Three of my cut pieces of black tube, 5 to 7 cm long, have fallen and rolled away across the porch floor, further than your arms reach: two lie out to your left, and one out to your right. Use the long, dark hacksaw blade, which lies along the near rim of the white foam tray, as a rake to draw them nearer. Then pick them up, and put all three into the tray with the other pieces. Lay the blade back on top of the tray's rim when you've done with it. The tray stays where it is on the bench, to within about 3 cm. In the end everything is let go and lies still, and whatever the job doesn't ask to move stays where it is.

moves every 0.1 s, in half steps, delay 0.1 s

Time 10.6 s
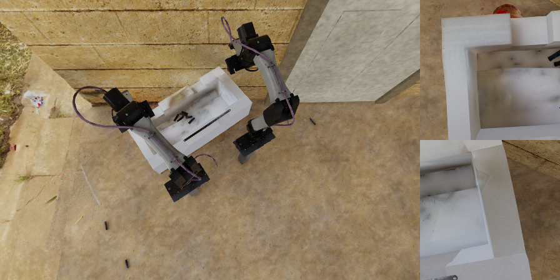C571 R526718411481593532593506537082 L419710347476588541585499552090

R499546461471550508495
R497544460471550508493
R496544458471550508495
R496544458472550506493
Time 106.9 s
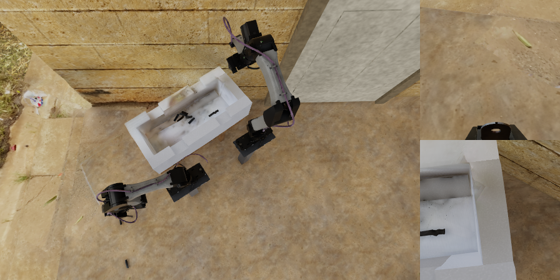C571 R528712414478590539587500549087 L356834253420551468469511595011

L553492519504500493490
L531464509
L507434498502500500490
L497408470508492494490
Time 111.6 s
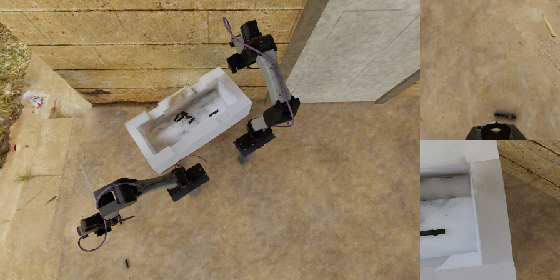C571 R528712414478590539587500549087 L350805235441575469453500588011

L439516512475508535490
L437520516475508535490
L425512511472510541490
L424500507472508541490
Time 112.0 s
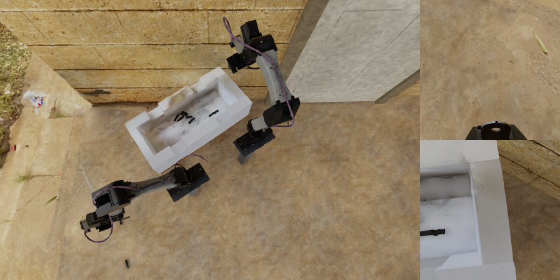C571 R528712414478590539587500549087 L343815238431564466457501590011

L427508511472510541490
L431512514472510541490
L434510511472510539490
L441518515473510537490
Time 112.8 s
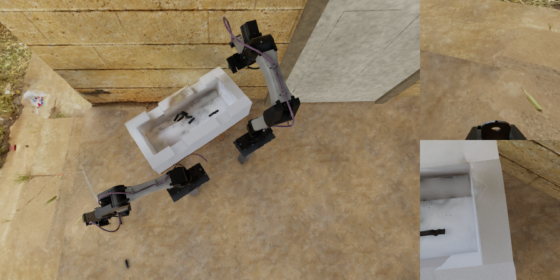C571 R528712414478590539587500549087 L327831241413535464464506593011

L490494518486506515490
L496486518489504512490
L500482516490504508490
L504482517493504504490
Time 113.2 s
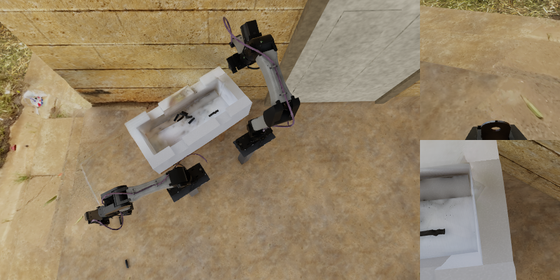C571 R528712414478590539587500549087 L327833242411530465465508593011

L510482517493502502490
L514484518496502501490
L511476515496502501490
L505474514
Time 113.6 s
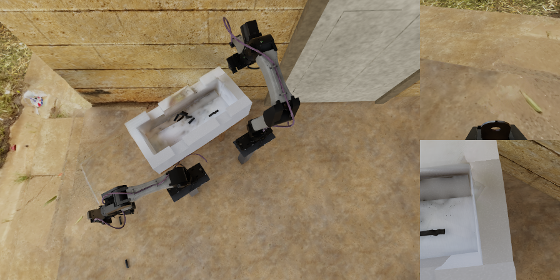C571 R528712414478590539587500549087 L331834244412531465466509594011

L498474510
L492474508
L490474508
L488474507
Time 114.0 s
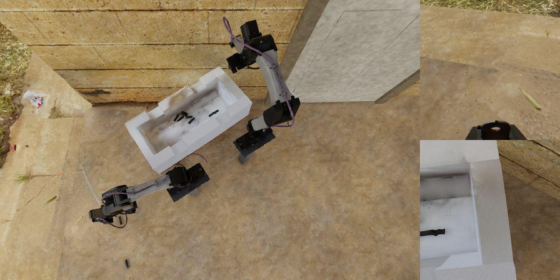C571 R528712414478590539587500549087 L332834244412531465466509594011

L488474507
L486474505
L487476501
L493482496
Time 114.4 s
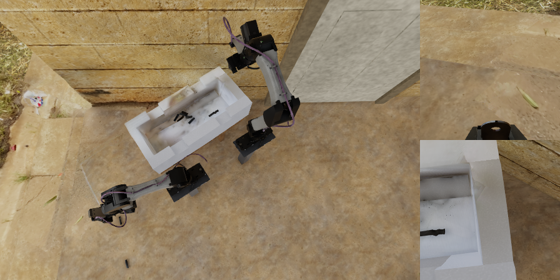C571 R528712414478590539587500549087 L331832246411531466467510594011

L497492495
hold
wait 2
L514506503503500497490
L527512508504500493490
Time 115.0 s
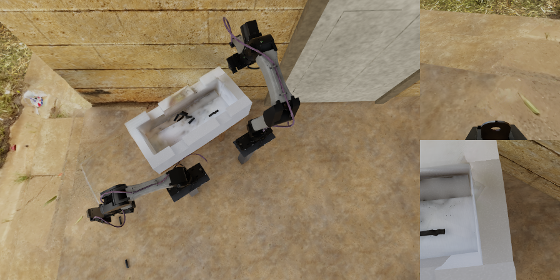C571 R528712414478590539587500549087 L331831245411531465467510594011

L536516511504500491490
L536512513504500493490
L535502510503500495490
L540504514504500491490
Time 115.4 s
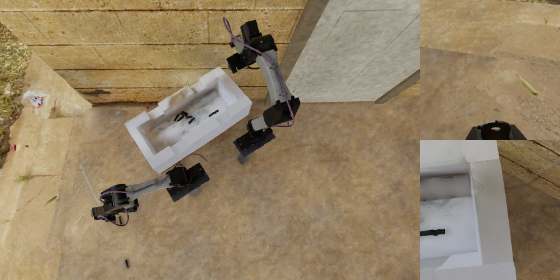C571 R528712414478590539587500549087 L337834248413537466467511594011

L552504516505500489490
L557504520505500487490
L565506522506500485490
L569510523506500485490
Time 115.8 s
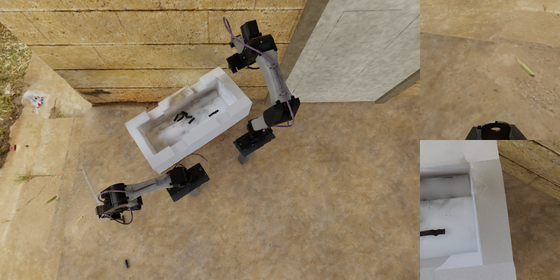C571 R528712414478590539587500549087 L346833250416543467468511594011

L573514523506500483490
L571512523506500485490
L573514523506500483490
L569510523506500485490
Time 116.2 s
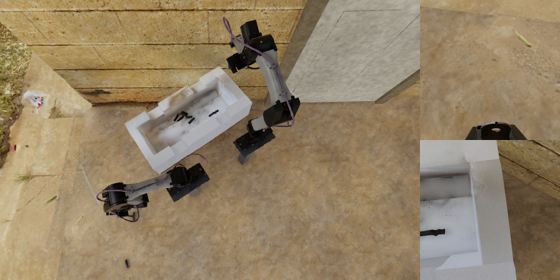C571 R528712414478590539587500549087 L357834254420551468469511594011

L548482516505500489490
L525454508504500493490
L508422483509494490490
L503410462514488485490
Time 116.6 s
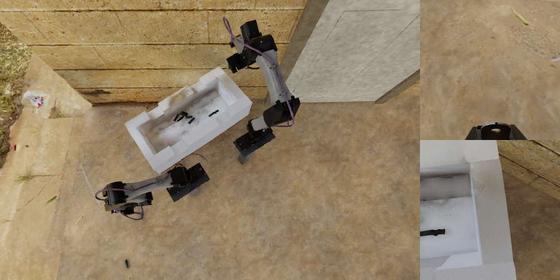C571 R528712414478590539587500549087 L364828256423556469470511595011

L512416441521482474490
L533436430530476462490
L553462434537476449490
L564480445545476443490
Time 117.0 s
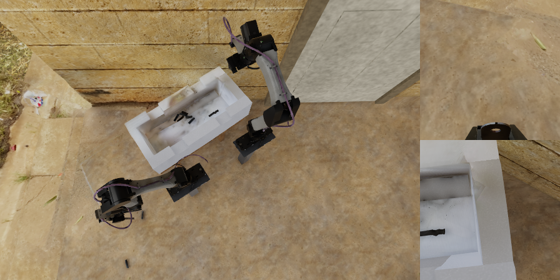C571 R528712414478590539587500549087 L361806242431562463459508591011

L565484452547478439490
L564480456549476440490
L569476459551476440490
L573472462551474440490
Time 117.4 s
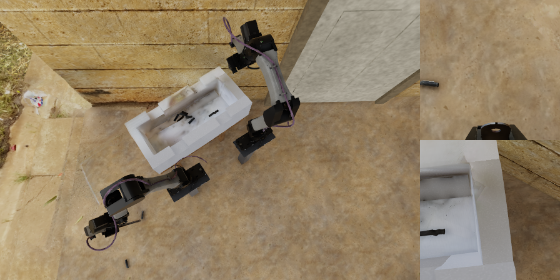C571 R528712414478590539587500549087 L364794229450579465448505586011

L566494489542482452490
L558514514533490465490
L551532537527496474490
L536528531521498482490
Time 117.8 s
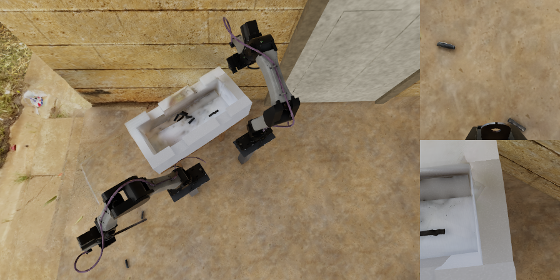C571 R528712414478590539587500549087 L371792224466590473443503582011

L518516521514498491490
L509512514512498495490
L504508511509498498490
L499504504
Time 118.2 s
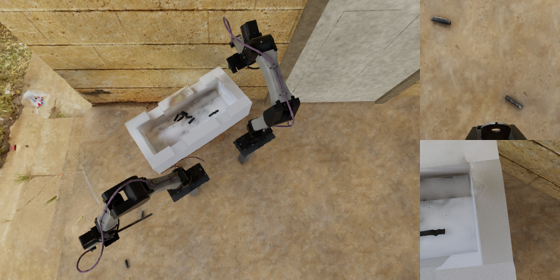C571 R528712414478590539587500549087 L373793227470593477442501582011

L498502500
L496502499
L498504500
L500506500
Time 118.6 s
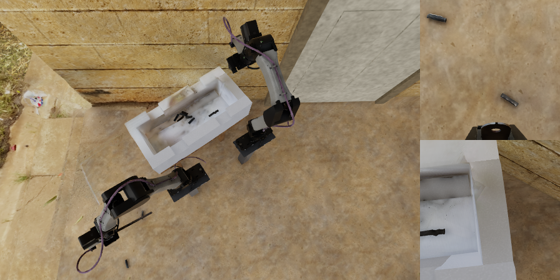C571 R528712414478590539587500549087 L373793227469593478442500581011

L502506499
L500506500
L500506500
L500506500
L500504498
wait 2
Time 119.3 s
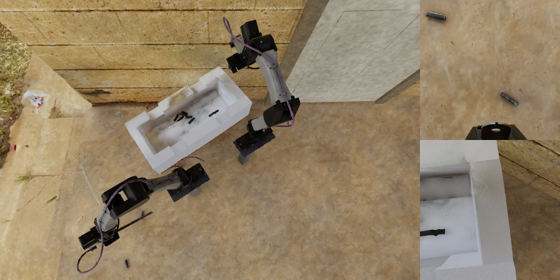C571 R528712414478590539587500549087 L373793227470593479442500581011

hold
L474506481486506509490
L449512465475512519490
L453512466475510517490
L444514460468514521490
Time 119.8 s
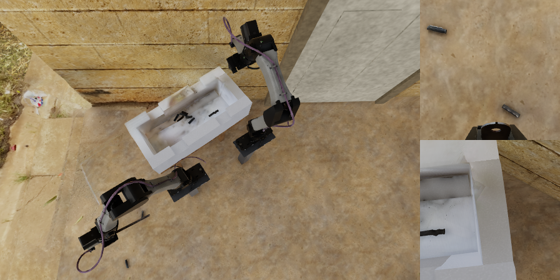C571 R528712414478590539587500549087 L369796224464590474444501583011

L435512454461516526490
L447508463468512521490
L446516460463514524490
L441518455461514528490
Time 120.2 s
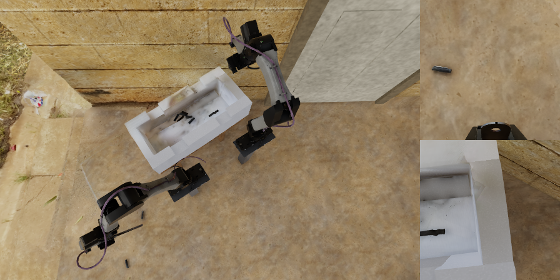C571 R528712414478590539587500549087 L361800219453582466449506586011

L436532448453516532490
L436542448453518532490
L447516454458514529490
L442502449457514533490
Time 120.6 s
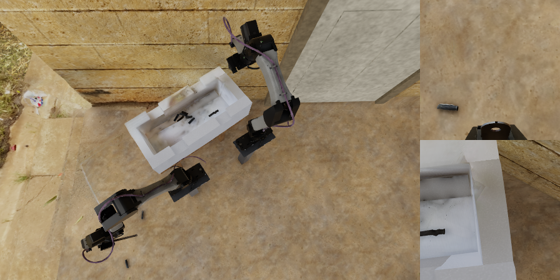C571 R528712414478590539587500549087 L355813215443571459455515588011

L437498446454514536490
L443498447459512533490
L457518455462512530490
L461524456462514530490
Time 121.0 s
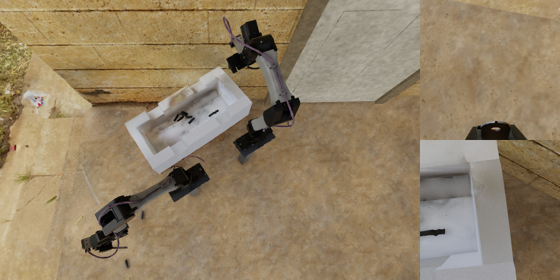C571 R528712414478590539587500549087 L347819209432556452458524587011

L459518455464514530490
L465526457464514529490
L469526460467514527490
L468524462467514527490
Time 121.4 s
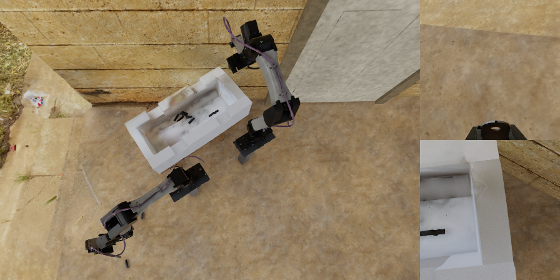C571 R528712414478590539587500549087 L342829202423539449459531586011

L478518472473512520490
L490514481478510513490
L495508485481510510490
L497504485481508510490
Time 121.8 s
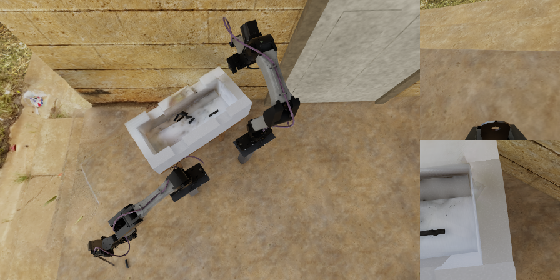C571 R528712414478590539587500549087 L339835199419529450461536585011

L503500488486506507490
L511496496491504502490
L514490501494504501490
L518484504494502499490
